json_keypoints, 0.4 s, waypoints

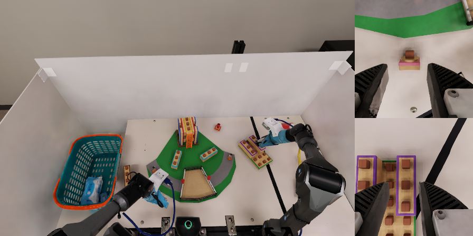R 418 -362 83, 42 23 -88, 47 -88 -1, 37. L 156 176 56, 12 -8 -99, -59 -81 0, 48. Camera -80 70 905, 63 0 -78, -2 -100 -1
{"right": {"points": [367.9, -389.0, 188.3, 404.2, -336.2, 82.8, 431.3, -386.9, 82.4]}, "left": {"points": [142.6, 185.5, 174.3, 136.2, 148.3, 55.4, 176.7, 203.4, 55.6]}}

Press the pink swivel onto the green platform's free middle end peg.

{"right": {"points": [368.0, -389.3, 188.4, 404.5, -336.8, 83.0, 431.3, -386.7, 82.6]}, "left": {"points": [143.4, 185.0, 136.7, 136.5, 148.1, 17.6, 177.0, 204.4, 18.0]}}
